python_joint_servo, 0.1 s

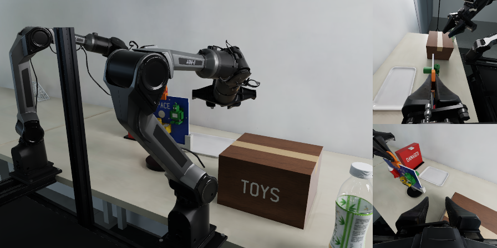R joints -12 56 -41 49 51 -69, 265 -225 268, 67 46 -58, 56 -83 -1, 42. L joints -16 95 -74 -61 63 90, 309 21 281, 9 -84 -54, -99 -11 0, 7. Camera -507 -614 491, 79 52 -31, 55 -84 0
right.servo_j([-0.216, 0.979, -0.708, 0.863, 0.883, -1.205])
right.gripper.move(0.042)
left.servo_j([-0.288, 1.661, -1.286, -1.066, 1.094, 1.578])
left.gripper.move(0.007)

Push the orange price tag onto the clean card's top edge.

left.servo_j([-0.289, 1.668, -1.267, -1.080, 1.081, 1.606])
left.gripper.move(0.000)
